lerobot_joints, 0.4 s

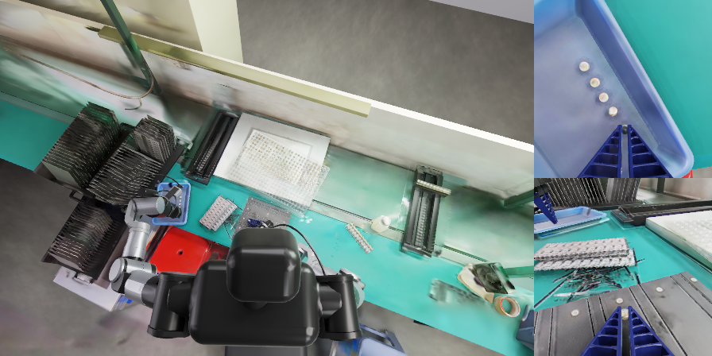R joints -13 -23 57 -75 -24 -16 -96, 328 63 31, 61 76 -22, 78 -63 0, 8. L joints -16 50 -6 -77 58 69 123, 377 415 30, 25 -15 -96, -50 -86 0, 8. Camera 20 -39 1330, 38 1 -93, 1 -100 -1
{"right_j1.pos": -12.8, "right_j2.pos": -23.4, "right_j3.pos": 56.7, "right_j4.pos": -75.5, "right_j5.pos": -23.5, "right_j6.pos": -16.3, "right_j7.pos": -96.3, "right_grip.pos": 8, "left_j1.pos": -16.1, "left_j2.pos": 50.0, "left_j3.pos": -6.2, "left_j4.pos": -76.5, "left_j5.pos": 58.3, "left_j6.pos": 69.0, "left_j7.pos": 122.8, "left_grip.pos": 7}

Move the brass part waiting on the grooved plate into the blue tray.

{"right_j1.pos": -15.2, "right_j2.pos": -22.0, "right_j3.pos": 57.9, "right_j4.pos": -71.7, "right_j5.pos": -23.5, "right_j6.pos": -17.7, "right_j7.pos": -95.4, "right_grip.pos": 0, "left_j1.pos": -16.7, "left_j2.pos": 49.2, "left_j3.pos": -6.6, "left_j4.pos": -73.7, "left_j5.pos": 58.4, "left_j6.pos": 67.7, "left_j7.pos": 124.5, "left_grip.pos": 0}
